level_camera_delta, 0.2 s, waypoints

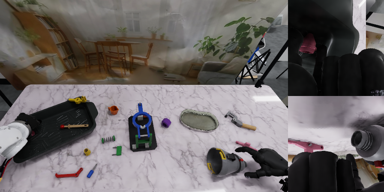R 429 668 237, -68 73 0, -1 0 -100, 75, tips -44 -103 189, -30 -206 204, -24 -135 99, -2 -129 88, 10 -129 84. L -557 680 382, -30 95 -9, -30 0 96, 34, tips -18 133 199, -5 172 191, -23 135 90, -9 132 79, 7 126 76. Camera 705, 0 73 68, 100 -1 0

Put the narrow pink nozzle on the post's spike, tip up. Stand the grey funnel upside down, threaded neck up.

R496511501500500500503t501500500i501501500 L497505500500500500505t500500500i500500500
